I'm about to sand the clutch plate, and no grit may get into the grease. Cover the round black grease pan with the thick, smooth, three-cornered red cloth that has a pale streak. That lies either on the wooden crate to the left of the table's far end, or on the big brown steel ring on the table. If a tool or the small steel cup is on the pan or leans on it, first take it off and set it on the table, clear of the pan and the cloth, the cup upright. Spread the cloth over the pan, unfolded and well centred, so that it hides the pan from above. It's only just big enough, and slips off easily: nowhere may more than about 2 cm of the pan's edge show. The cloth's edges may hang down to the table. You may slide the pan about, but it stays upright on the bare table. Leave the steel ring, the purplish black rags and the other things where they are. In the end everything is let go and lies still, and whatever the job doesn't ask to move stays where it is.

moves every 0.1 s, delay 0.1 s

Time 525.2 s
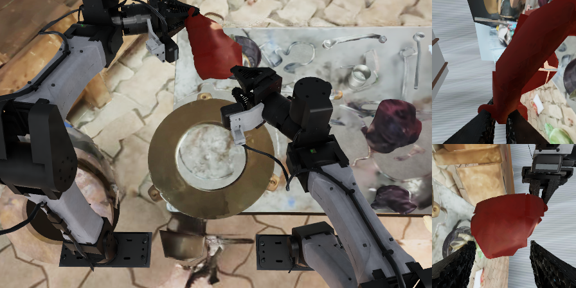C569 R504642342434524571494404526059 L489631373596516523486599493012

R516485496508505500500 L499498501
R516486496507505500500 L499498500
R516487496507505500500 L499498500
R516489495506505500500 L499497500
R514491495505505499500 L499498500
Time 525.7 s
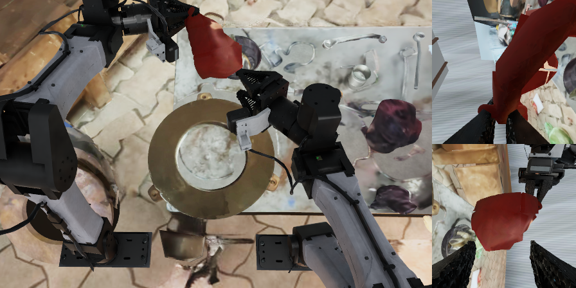C569 R507641339434521572494403523059 L489631373596516523486599493012

R512490498505505499500 L499498500
R511490501505506499500 L500498500
R511491502505506500500 L500498500
R511491502505506500500 L500498500
R511489503505506500500 L500498500
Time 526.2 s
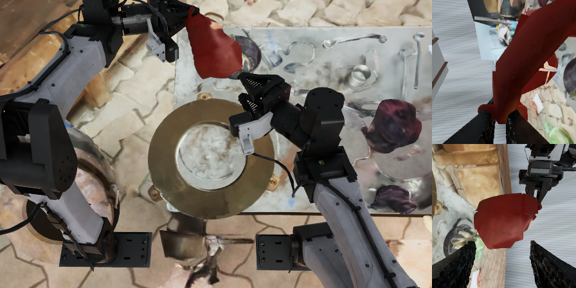C569 R508641338434521572494403523059 L489631373596516523486599493012

R510488504505506500500 L499498500
R507491504504505499500 L500498500
R505494504503504499500 L500498500
R504495503502503500500
R502496502
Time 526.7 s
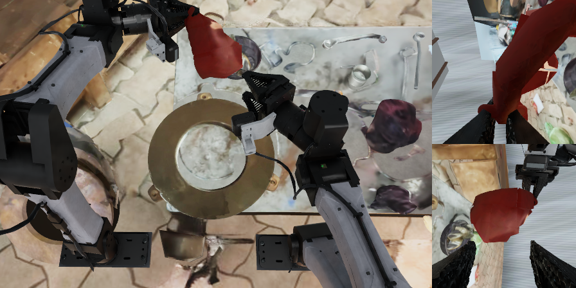C569 R510639338436519575495402520059 L489631373596516523486599493012

R501496502
R500496501
R500496501
R499497501
R499497500
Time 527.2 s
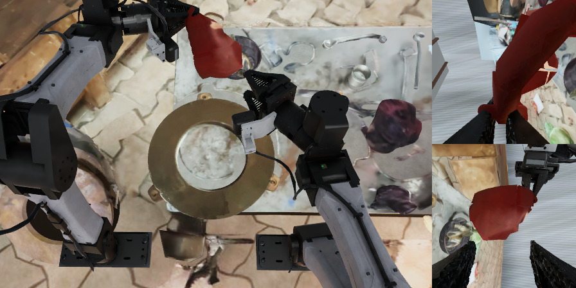C569 R510639338437519576495402520059 L489630373596516523486599493012

R499498500
hold
hold
R504502501497501504500
R508505503494503507500
R514509505490505512500 L505500504500496503490
